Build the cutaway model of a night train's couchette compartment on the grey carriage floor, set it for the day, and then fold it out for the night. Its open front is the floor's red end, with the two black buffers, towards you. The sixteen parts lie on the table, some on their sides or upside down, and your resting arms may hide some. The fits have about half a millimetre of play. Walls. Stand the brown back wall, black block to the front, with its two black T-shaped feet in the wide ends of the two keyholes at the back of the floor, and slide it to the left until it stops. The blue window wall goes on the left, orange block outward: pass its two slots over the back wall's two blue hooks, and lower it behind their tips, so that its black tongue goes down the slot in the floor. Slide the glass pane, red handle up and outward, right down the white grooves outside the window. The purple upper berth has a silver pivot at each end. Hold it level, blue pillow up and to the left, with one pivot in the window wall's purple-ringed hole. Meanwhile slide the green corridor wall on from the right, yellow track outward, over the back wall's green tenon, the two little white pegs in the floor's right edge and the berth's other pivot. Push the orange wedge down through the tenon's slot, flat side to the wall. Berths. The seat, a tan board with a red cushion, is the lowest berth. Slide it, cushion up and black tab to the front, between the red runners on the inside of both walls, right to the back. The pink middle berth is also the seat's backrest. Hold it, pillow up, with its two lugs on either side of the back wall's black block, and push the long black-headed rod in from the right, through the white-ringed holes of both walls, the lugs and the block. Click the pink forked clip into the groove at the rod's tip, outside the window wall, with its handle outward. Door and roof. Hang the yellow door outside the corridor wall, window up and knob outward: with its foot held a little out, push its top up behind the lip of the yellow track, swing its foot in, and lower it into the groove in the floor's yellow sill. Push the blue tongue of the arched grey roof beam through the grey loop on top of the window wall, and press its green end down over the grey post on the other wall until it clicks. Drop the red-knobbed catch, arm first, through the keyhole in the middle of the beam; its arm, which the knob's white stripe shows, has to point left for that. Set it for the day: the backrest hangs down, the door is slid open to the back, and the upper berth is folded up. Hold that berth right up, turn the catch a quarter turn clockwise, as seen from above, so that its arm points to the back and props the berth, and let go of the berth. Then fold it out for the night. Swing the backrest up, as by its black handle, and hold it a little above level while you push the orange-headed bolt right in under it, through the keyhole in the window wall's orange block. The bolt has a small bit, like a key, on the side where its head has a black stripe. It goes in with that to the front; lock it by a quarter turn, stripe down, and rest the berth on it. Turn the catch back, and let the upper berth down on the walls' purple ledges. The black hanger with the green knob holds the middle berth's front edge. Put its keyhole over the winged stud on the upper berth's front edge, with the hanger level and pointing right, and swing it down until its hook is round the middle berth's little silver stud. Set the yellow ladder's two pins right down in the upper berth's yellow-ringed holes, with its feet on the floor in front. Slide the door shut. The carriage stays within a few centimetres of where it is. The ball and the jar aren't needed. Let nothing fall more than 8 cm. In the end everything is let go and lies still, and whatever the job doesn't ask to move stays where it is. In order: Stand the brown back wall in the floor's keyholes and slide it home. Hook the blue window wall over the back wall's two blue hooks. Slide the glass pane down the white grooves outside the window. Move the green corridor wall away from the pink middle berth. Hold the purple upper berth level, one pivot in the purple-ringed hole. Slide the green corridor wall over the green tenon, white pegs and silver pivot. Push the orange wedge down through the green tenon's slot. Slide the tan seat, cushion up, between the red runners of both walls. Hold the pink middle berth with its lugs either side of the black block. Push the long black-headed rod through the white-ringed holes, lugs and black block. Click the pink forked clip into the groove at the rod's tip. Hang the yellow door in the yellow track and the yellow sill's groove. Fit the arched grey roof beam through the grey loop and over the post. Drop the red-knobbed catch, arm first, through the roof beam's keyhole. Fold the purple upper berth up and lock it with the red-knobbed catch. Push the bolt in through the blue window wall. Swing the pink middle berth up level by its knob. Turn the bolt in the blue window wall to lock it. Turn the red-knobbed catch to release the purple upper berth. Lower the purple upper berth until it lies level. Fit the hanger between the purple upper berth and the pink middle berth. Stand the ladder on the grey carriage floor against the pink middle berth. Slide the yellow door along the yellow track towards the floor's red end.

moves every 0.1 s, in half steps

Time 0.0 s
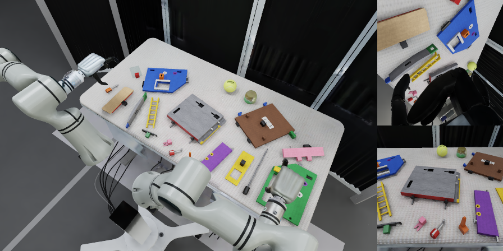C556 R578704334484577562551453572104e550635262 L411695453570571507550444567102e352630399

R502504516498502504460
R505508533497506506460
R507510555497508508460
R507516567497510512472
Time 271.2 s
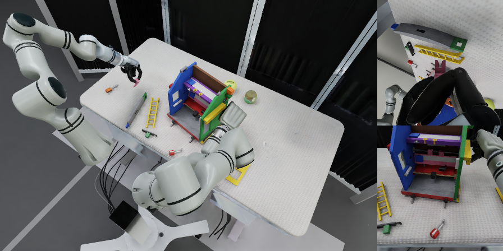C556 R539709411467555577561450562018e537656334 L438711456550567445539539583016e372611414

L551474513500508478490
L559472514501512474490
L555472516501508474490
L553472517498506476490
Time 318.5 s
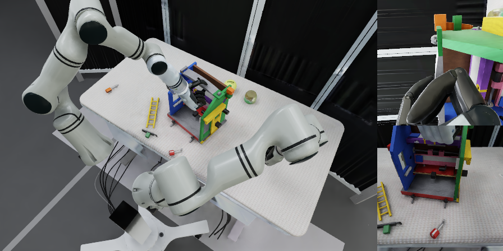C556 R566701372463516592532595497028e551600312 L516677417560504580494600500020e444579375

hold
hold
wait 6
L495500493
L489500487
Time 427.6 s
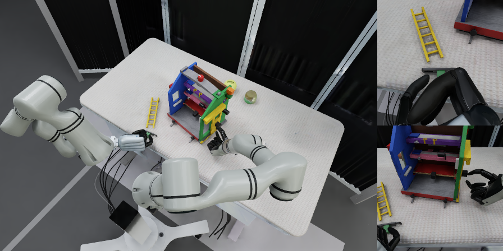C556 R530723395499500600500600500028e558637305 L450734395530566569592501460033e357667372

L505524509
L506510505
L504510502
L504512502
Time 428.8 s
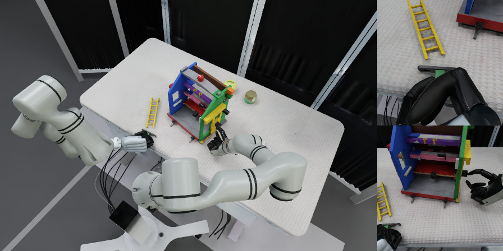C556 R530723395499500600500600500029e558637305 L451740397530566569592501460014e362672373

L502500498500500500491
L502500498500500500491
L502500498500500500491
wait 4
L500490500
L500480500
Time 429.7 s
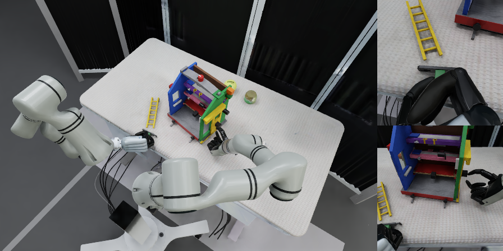C556 R530723395499500600500600500029e558637305 L452738397530566569591501460014e361671373

L503466506500498496491
L509456509501498494491
L530456517499502488491
L548462525498506484491
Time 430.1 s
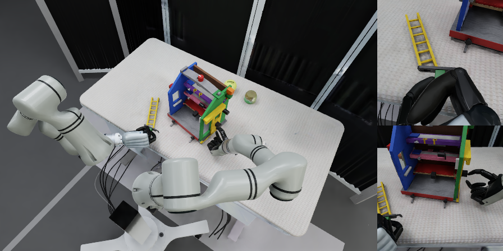C556 R530723395499500600500600500029e558637305 L456731399535564568591495459014e360669376

L542474520499504488491
L556460522499514492491
L577444530496524496491
L571440531498524498491
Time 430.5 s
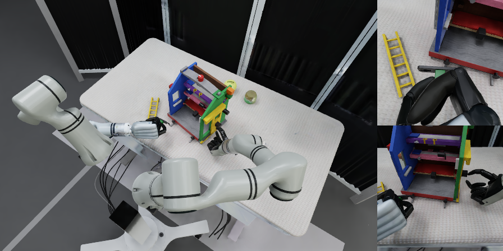C556 R530723395499500600500600500029e558637305 L469722404546564562585488449014e365668387

L552454521500520502491
L544460519500520504491
L544458519500520502491
L558440526499518506491
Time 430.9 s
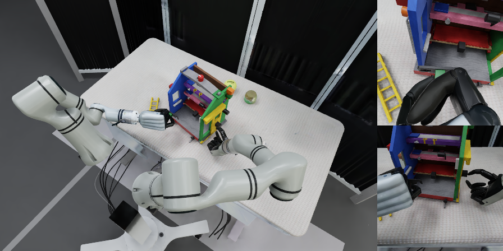C556 R530723395499500600500600500029e558637305 L480713407552566554578489438014e369660400

L571422529499518510491
L567414535505508515491
L557424536508498519491
L539454528505496513491
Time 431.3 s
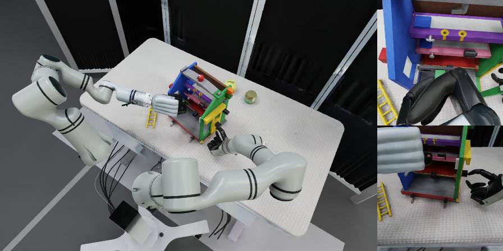C556 R530723395499500600500600500029e558637305 L492698413548570553576498435014e375648412

L524478521502498504491
L514492518500498504491
L513492515
L511494513
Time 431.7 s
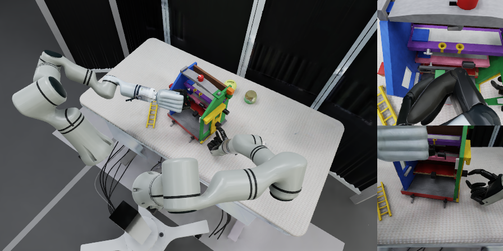C556 R530723395499500600500600500029e558637305 L496696416546571553576499435014e378646414

L507496511
L507496511
L509498513
L511498513
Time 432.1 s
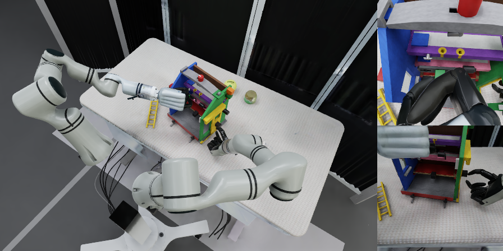C556 R530723395499500600500600500029e558637305 L497695418545571553576500436014e379645415

L507498509
L504498502
hold
hold
L506498505500500502491
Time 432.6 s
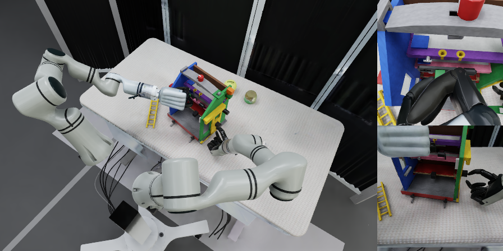C556 R530723395499500600500600500029e558637305 L498695418545572553576500436014e380645416

L509498509
L509498511502500504491
L507500511
L505500509
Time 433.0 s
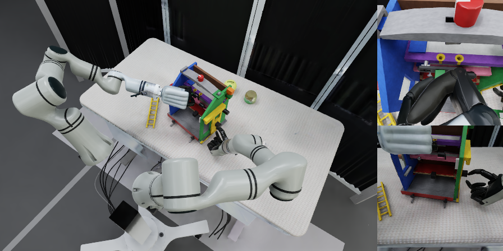C556 R530723395499500600500600500029e558637305 L500695420544572554576502435014e382644417

L505500509
L505500507
L505500507
L505500507
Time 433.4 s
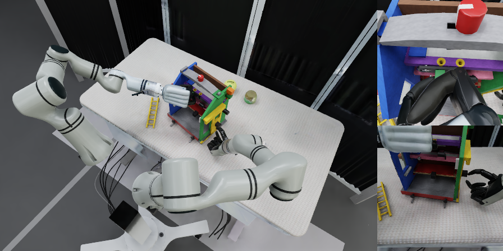C556 R530723395499500600500600500029e558637305 L501695422544572554576502436014e384643417

L508500505
L506500505
L504502502
L500500500
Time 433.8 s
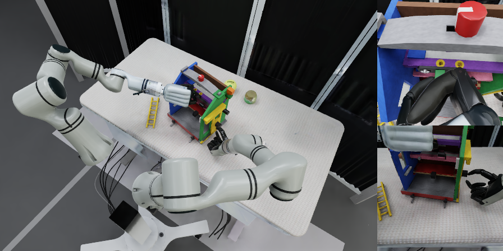C556 R530723395499500600500600500029e558637305 L502695422544572554576502435014e385643418

hold
hold
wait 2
L500502502507500507491
L500506502513500513491
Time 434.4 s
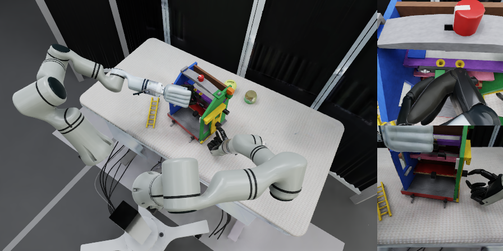C556 R530723395499500600500600500029e558637305 L502696422542572556576506435014e385642418

L500508502520500522491
L498508502525500527491
L498510502527500529491
L498510504527500529491
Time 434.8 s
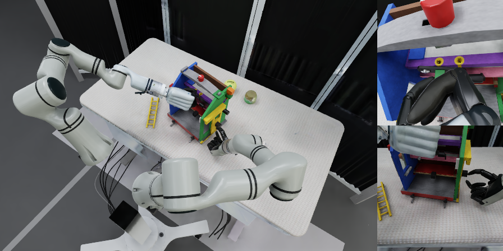C556 R530723395499500600500600500029e558637305 L502697422529567568573531439014e388638420

L496508504527500527491
L496508504527500527491
L496508504527500529491
L498508504527500529491
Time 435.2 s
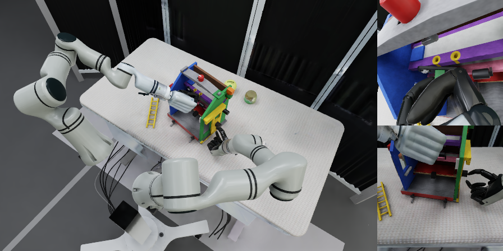C556 R530723395499500600500600500029e558637305 L501699423517557580564556447014e396634422

L496506504527500529491
L496506504527500527491
L496506504527500527491
L496508502527500529491
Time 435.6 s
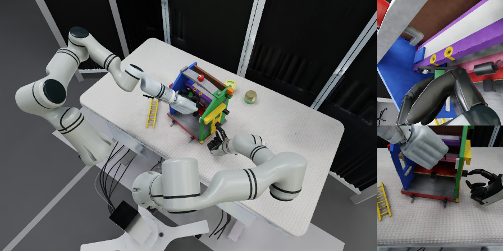C556 R530723395499500600500600500029e558637305 L500700424506543590551576460014e409629422

L496506502527500529491
L496506504525500527491
L496506504527500527491
L496506504527500529491
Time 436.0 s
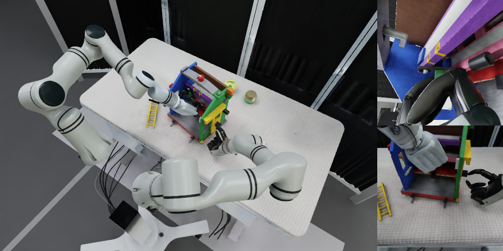C556 R530723395499500600500600500029e558637305 L499701425499525597535591477014e424625419

L496506504523500526491
L496504504522500522491
L498502502513500513491
hold
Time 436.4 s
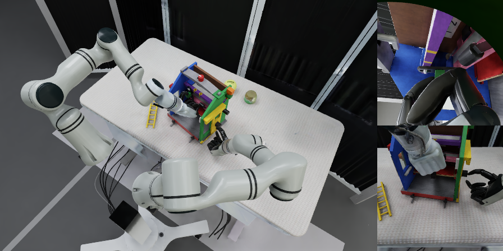C556 R530723395499500600500600500029e558637305 L498701425497513599523597488014e434624414

hold
hold
L498502500506500505491
L498502502511502509491
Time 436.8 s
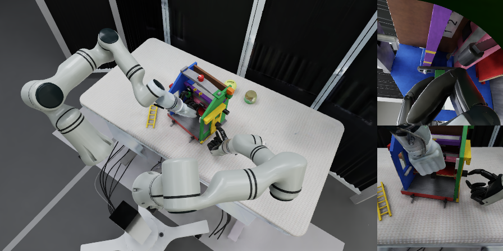C556 R530723395499500600500600500029e558637305 L498701426497511599521597490014e436624413

L498502502513502513491
L498502502511500513491
L498502500511500511491
L496502502509500509491
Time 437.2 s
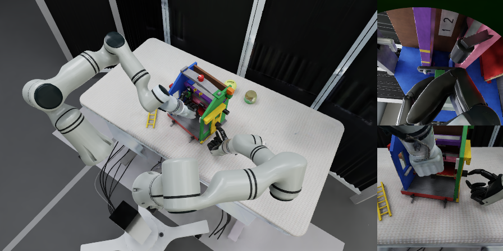C556 R530723395499500600500600500029e558637305 L498701426497502600512599498014e441624410

L496502502509500509491
L498500502509500509491
L498502500509500511491
L498502502511500511491
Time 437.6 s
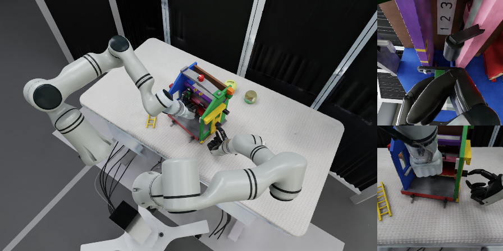C556 R530723395499500600500600500029e558637305 L497701426497495600506600505014e445625407

L498500502511500509491
L498500502509500509491
L498500502505500507491
L498502502504500504491
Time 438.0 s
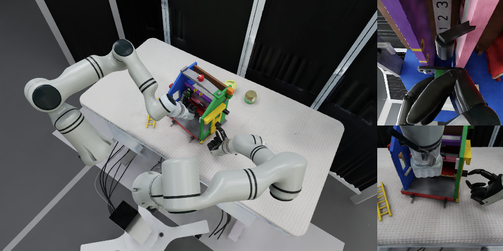C556 R530723395499500600500600500029e558637305 L497701426497490599501600510014e447626404

hold
hold
L500500500
hold
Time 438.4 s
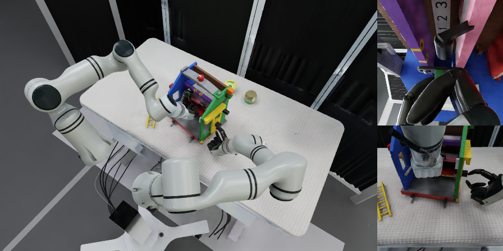C556 R530723395499500600500600500029e558637305 L497701426498489599500599511014e448626403

hold
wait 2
L500500500500500500520
L500500500500500500520
L500500500500500500510
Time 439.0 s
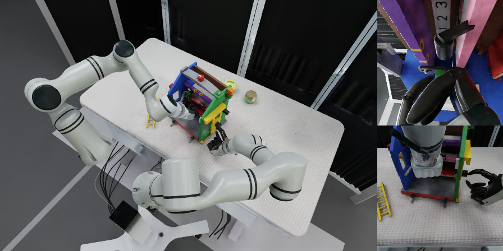C556 R530723395499500600500600500029e558637305 L497701426497489599500599511022e448626403

hold
hold
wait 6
L501500490496500504500
L502500480491498507500
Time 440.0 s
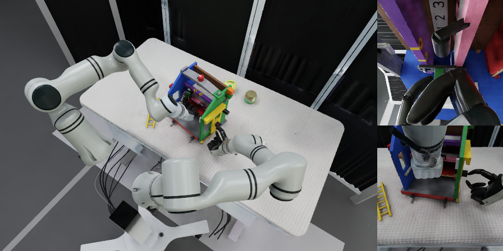C556 R530723395499500600500600500029e558637305 L497702425498491600497600509023e448625403

L501496466485494511500
L496494457479492514500
L485492464473488505500
L474488477472484495500
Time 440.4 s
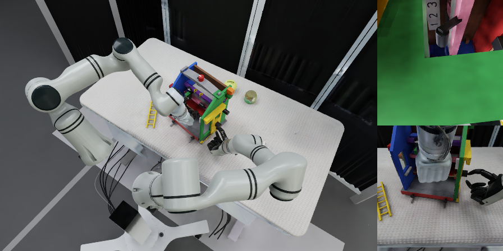C556 R530723395499500600500600500029e558637305 L494701417491510599492599490023e446623405

L465494488473482485531
L463500492474480479531
L465510492476480476516
L467514493479480474505
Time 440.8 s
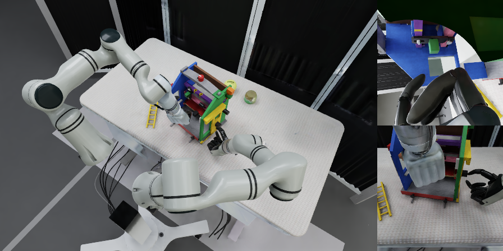C556 R530723395499500600500600500029e558637305 L487703415480527594508596474050e436623413

L465518492477480474500
L464518494477480474500
L466518497479480474500
L466518497479480474500
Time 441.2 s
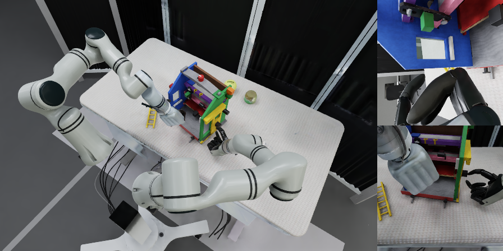C556 R530723395499500600500600500029e558637305 L479707413474546585530587461050e420629420

L468520503477480474500
L467522509476478476500
L467522513476476476500
L469522513476478476500
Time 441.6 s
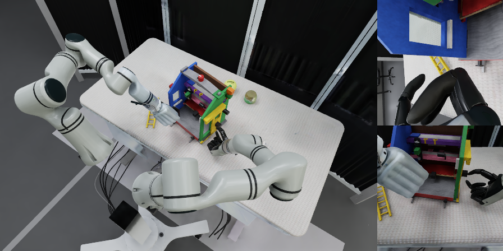C556 R530723395499500600500600500029e558637305 L472713414472567569553571453050e397637421

L468524515477478474500
L468524515476478476500
L466524515476478476500
L466524517476476476500
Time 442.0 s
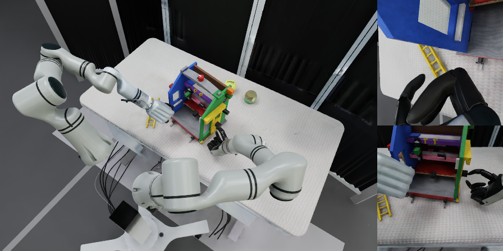C556 R530723395499500600500600500029e558637305 L467717416476580555569554451050e379641416

L466524519476476478500
L470520521476476478500
L475514526476472479500
L479512530476470481500
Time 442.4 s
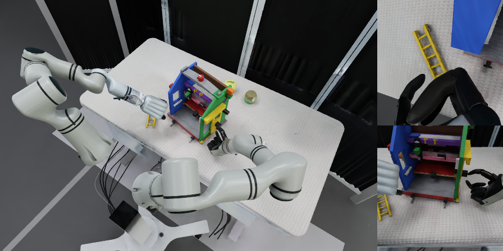C556 R530723395499500600500600500029e558637305 L462721420481592535584534457050e368639411

L483508530478472484500
L482506534478472484500
L484506535478472484500
L482504536480472484500
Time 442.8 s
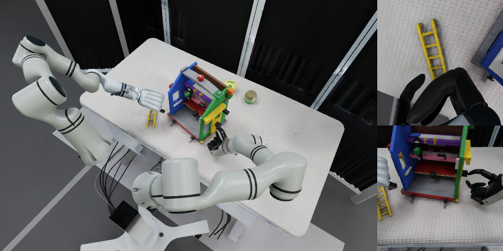C556 R530723395499500600500600500029e558637305 L459723426488598515595516472051e369631414

L484504535480474484500
L486506535480474484500
L492502523491486491500
L495508512495490493500
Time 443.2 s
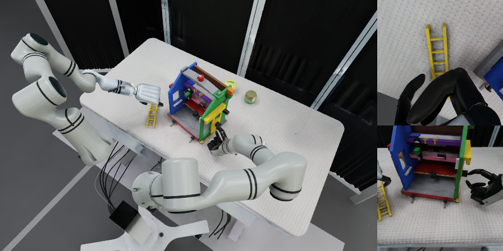C556 R530723395499500600500600500030e558637305 L456724431495600502599505485051e370629415

L495514510491490493500
L493518511491490493500
L497510508496494496500
L500510502
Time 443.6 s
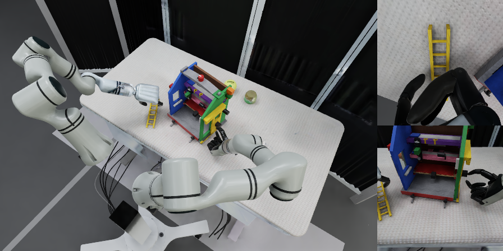C556 R530723395499500600500600500030e558637305 L455727432499600497600501490051e370632414

L500512502
L500514502498498498500
L500514500
L498510500
